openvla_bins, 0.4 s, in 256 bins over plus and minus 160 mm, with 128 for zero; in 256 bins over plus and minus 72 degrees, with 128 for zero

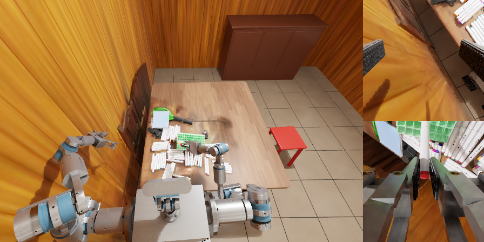R 10 180 1249, -49 2 87, 13 99 5, 13. L -442 112 1022, -1 8 100, 83 56 -4, 93. Camera 1325, -1 -62 -78

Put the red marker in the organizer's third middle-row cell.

128 131 138 128 128 128 0 128 128 128 128 128 128 253
